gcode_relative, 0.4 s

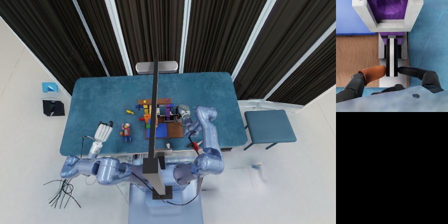R 456 -115 73, -3 50 -87, 100 0 -3, 18, tips 3 103 107, -8 120 133, -13 79 74, -29 85 66, -47 88 59. L 341 352 198, 76 0 -65, 52 -60 61, 31, tips -2 101 114, 14 130 135, 23 76 91, 36 82 75, 55 87 71. Camera -157 -29 1265, 47 -2 -88, -5 -100 -1

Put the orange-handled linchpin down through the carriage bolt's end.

T1 G91 G1 X0.3 Y5.6 Z0.6 A0.0 B0.0 C0.0 S0.0
T2 G91 G1 X0.0 Y0.0 Z0.0 A0.0 B0.0 C0.0 S37.1
